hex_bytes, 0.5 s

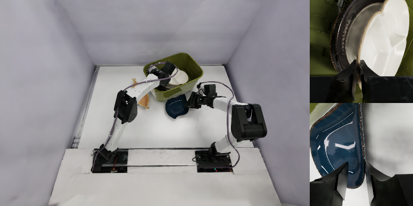R 231 813 447, -53 72 45, 82 57 4, 30. L 76 729 590, 0 76 65, 55 -54 64, 6. Camera 854, 0 87 49, 100 0 0

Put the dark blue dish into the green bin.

7F88038028097FE80AAFA8028007FC7EB8037F1FFF
